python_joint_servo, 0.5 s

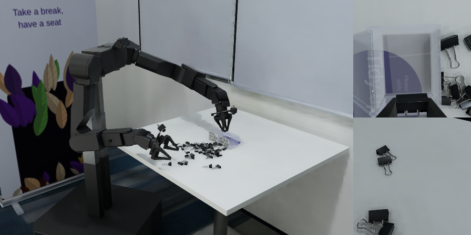R joints 4 5 -1 -105 -5 0 32, 447 -230 69, 94 0 -34, 0 -100 0, 99. L joints 66 -21 -76 58 70 0 -62, 609 103 84, 26 -23 -94, -59 -81 3, 24. Camera 987 -1670 802, -32 88 -34, 94 34 0
right.servo_j([0.066, 0.085, -0.022, -1.837, -0.089, 0.002, 0.554])
right.gripper.move(0.099)
left.servo_j([1.152, -0.362, -1.331, 1.011, 1.228, -0.007, -1.081])
left.gripper.move(0.024)

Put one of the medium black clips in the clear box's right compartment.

right.servo_j([0.060, 0.084, -0.021, -1.838, -0.088, 0.001, 0.559])
left.servo_j([1.152, -0.355, -1.314, 0.993, 1.242, 0.009, -1.069])
left.gripper.move(0.020)
